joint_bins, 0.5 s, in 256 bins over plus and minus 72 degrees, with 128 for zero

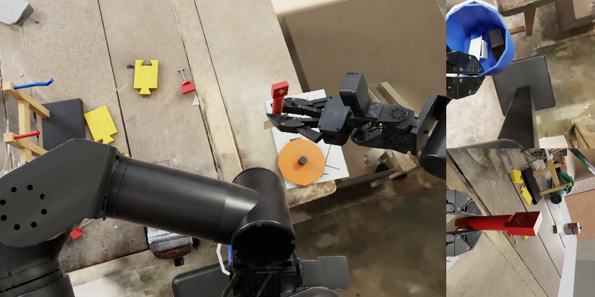R joints -55 -85 75 -124 -74 11 12, 441 -164 132, 50 71 -50, 77 -63 -12, 21. L joints -104 3 -98 -122 143 70 40, 118 -31 110, -14 0 -99, -96 23 14, 4. Camera 206 16 890, 24 -6 -97, -26 -97 0

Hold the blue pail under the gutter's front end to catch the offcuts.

125 134 125 147 132 124 140 0 130 130 134 132 121 140 122 0
